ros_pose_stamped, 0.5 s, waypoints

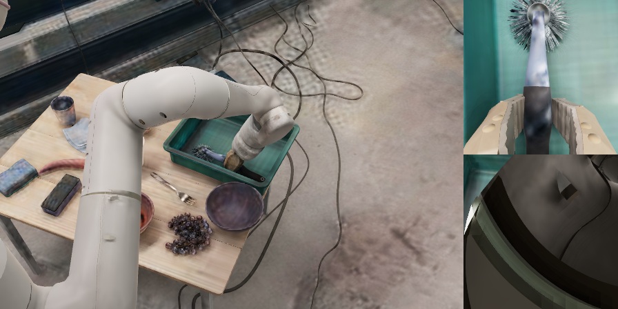R 684 -183 32, 8 36 -93, 98 -20 0, 62. Camera -187 -463 1133, 62 20 -76, 32 -95 1
pose: {position: {x: 0.6844, y: -0.1826, z: 0.0321}, orientation: {x: -0.761, y: -0.621, z: -0.146, w: 0.118}}
gripper: {position: 0.0625}

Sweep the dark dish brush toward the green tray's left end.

pose: {position: {x: 0.6839, y: -0.1827, z: 0.0282}, orientation: {x: -0.761, y: -0.621, z: -0.145, w: 0.117}}
gripper: {position: 0.0000}
